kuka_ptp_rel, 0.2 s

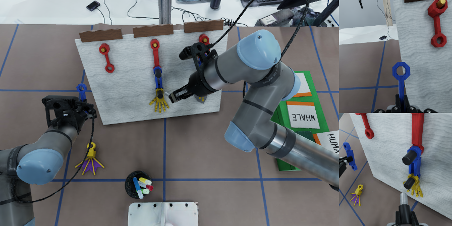R joints 40 -56 102 -63 124 47, 458 -48 235, 5 51 -86, 52 -75 -41, 21. L joints -19 -97 -119 -107 -52 -73, 468 282 178, 78 6 -62, 0 -100 -9, 8. Camera 199 -14 797, 34 -2 -94, -1 -100 2

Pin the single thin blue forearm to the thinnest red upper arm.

R: PTP_REL {A1 1.84, A2 3.22, A3 0.46, A4 -5.10, A5 -1.77, A6 12.35}
R: GRIP(5.3)
L: PTP_REL {A1 -0.50, A2 -4.48, A3 4.26, A4 0.18, A5 2.97, A6 -1.69}
L: GRIP(0.1)
